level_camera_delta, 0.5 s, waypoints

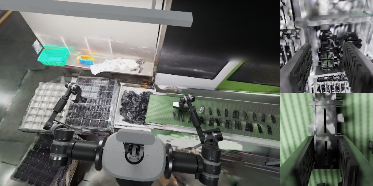R 419 1323 570, 22 97 14, 94 -16 -31, 22. L -555 1335 674, 2 100 4, 8 -4 100, 32. Camera 1582, 2 87 49, 100 -2 0

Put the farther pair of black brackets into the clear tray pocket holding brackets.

R343390522503452507478 L640384507497511489523
